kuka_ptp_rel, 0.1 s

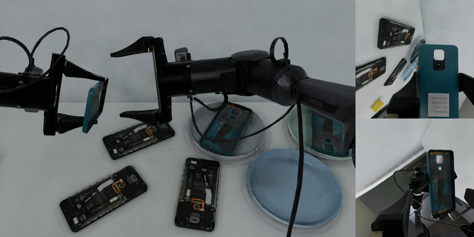R joints 25 135 -110 89 55 15, 457 112 200, 12 97 -20, -55 -10 -83, 99. L joints 10 117 -81 -76 68 5, 461 175 163, 32 -85 -41, 49 -22 84, 76. Camera 27 20 524, 72 -1 -69, -1 -100 0

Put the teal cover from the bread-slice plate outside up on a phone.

R: PTP_REL {A1 0.01, A2 -0.01, A3 0.03, A4 -2.31, A5 0.43, A6 -5.59}
R: GRIP(99.4)
L: PTP_REL {A1 -0.38, A2 -1.09, A3 0.79, A4 3.11, A5 -0.28, A6 4.55}
L: GRIP(65.6)
